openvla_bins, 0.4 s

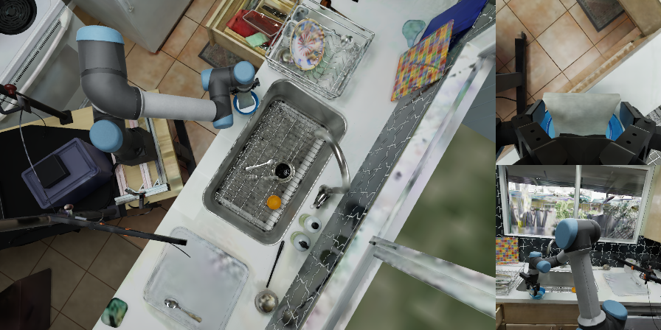R -21 -340 1310, -3 -4 100, 95 -30 2, 85. Camera 1576, 0 -9 -100

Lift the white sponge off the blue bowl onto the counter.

128 128 126 129 127 129 157
